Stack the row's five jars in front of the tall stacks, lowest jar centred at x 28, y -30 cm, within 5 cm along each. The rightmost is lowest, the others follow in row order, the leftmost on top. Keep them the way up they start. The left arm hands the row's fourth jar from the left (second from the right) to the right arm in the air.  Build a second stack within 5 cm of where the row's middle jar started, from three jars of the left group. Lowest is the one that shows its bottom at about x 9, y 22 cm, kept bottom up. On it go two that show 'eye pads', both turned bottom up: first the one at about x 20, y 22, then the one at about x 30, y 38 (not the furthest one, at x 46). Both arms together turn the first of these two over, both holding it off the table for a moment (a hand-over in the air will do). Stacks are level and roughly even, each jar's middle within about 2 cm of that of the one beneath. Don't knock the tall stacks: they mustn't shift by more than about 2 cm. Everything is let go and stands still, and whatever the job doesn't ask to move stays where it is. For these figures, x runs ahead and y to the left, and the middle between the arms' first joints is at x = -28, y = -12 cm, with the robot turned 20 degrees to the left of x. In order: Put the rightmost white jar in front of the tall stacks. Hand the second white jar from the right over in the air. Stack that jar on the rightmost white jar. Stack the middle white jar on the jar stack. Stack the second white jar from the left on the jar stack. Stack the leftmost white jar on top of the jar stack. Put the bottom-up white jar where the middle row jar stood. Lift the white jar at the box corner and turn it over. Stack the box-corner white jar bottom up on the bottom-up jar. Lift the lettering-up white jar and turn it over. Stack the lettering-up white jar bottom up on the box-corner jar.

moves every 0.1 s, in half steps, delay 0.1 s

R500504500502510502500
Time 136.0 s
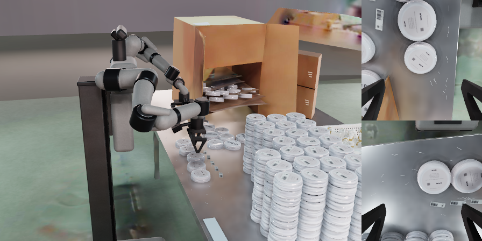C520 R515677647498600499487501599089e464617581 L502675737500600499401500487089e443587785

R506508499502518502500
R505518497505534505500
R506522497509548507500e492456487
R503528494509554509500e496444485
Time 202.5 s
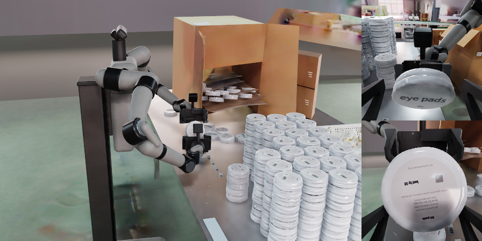C520 R515673677494492599600501506082e457631585 L515658685508499400400499492089e445624782

L551520556514458514500
R500502502496500499490 L562534551516448518500
R499506504492500499490 L564540551515446520500
R501512508484500498490 L562542551515446520500
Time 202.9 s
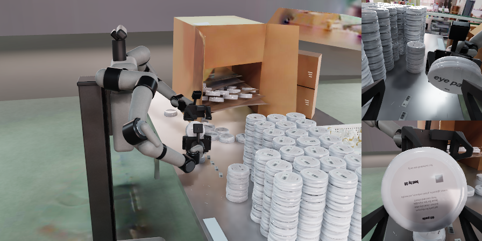C520 R515673677494493600600501506082e457631585 L526660696538509408408492462089e442618785

R501516510476500499490 L563540553517446521500
R500520512470500498490 L564538551517444521500
R502524514464500497490 L566536550515444520500
R502526516462500497490 L562534545513446520500
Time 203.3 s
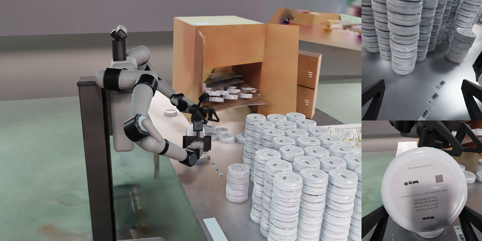C520 R515678679494511599600501506082e459627584 L540668708568527432433487427089e443618785

R502524516462498497490 L564534545516446518500
R504524515462498497490 L566536548516446518500
R504524515462500495490 L568534550516446518500
R504524515462500495490 L566532548514446518500
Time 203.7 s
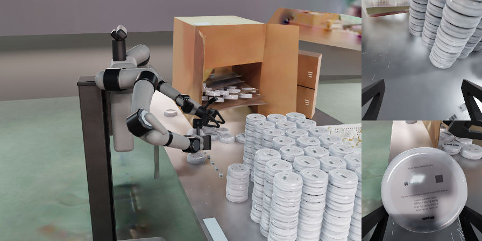C520 R515684682494538592600502506082e462622583 L553674717583541464465490407089e448628778

R504524517462500497490 L552558562513432526500e451778233
R505522519462500495490 L537604596508422542500e491690232
R505516525465498493490 L548596618508422544500e541598267
R507516525466498495490 L552578622502446545500e578522359
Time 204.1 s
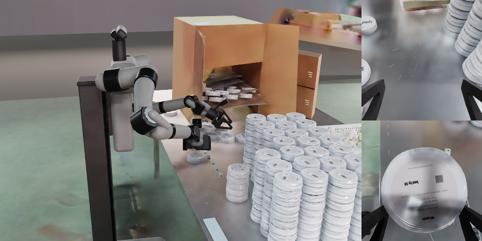C520 R515691684494563577600503506082e466621585 L565680727585552497498499400089e446661750

R509518523464500495490 L546568605494476544500e592474450
R507516525466498495490 L545552611495494538500
R504514529468498496490 L543546613495500536500
R508514531472498496490e546512547 L535546598496502528500
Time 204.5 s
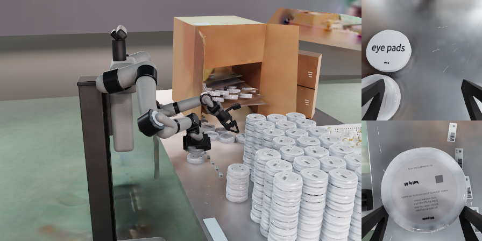C520 R516697687495582558600502505082e472625591 L574695750565575509516499401089e462658737

R509516534476498497490e546512549 L528544591499500520500
R515518536482498496490 L517542563501500510500e542454516
R514518546489498494490 L508540542e526472504
R507514539494498497490 L503534519
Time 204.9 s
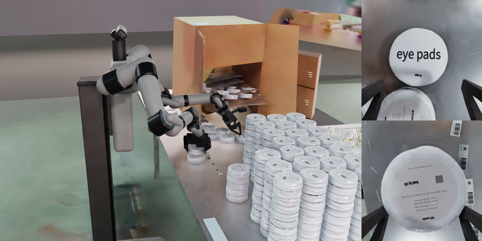C520 R517701693496590544600501506082e479629600 L579704765556583509516500401089e474646744

R502510533 L501530504
R504504515 L502514500
R503502505
hold
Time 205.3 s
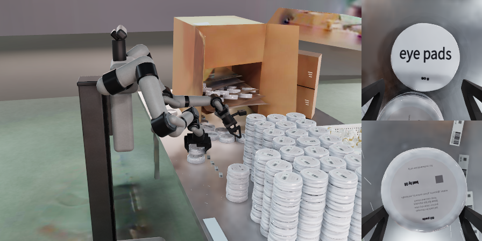C520 R518703697496590542600501506082e482632605 L579709767555583508515500401089e476644744

hold
hold
hold
hold
